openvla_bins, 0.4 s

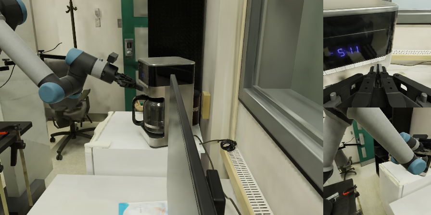R -90 -83 1064, 90 41 14, 0 32 -95, 1. Camera 522, 1 -95 -32

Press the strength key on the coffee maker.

111 124 120 129 128 129 124
